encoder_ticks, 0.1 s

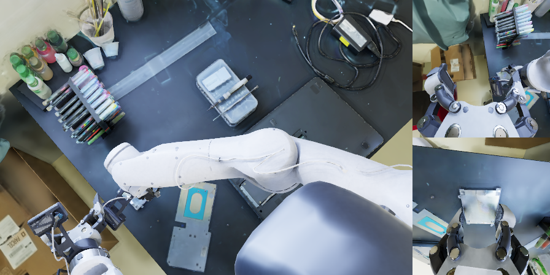R joints -17 -108 -10 -28 -32 -40 56, 432 104 15, -1 10 -99, 99 11 0, 70. L joints 88 -85 -93 -126 79 -6 -65, 457 241 217, 80 -12 -59, -14 -99 1, 121. Camera 221 56 1264, 15 -14 -98, -67 -74 0
1850,823,1930,1730,1685,1592,2684,70,3054,1076,994,615,2944,1974,1310,121

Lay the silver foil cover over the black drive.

1864,856,1941,1661,1704,1615,2718,63,3054,1076,994,615,2944,1974,1310,121
